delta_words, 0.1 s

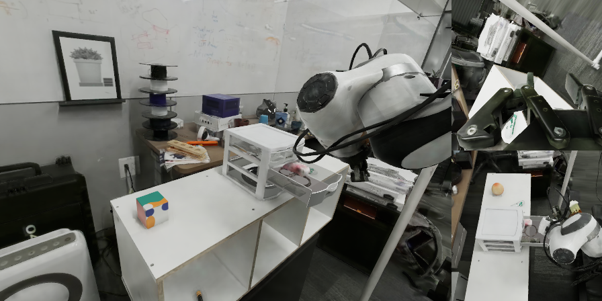R 381 233 514, 69 56 46, -9 69 -72, 46. Camera 396, 3 39 92, 100 -8 0

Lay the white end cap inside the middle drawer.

R left 3 up 10 away 36 tipnear 9 cw 2 tipleft 4 close 1
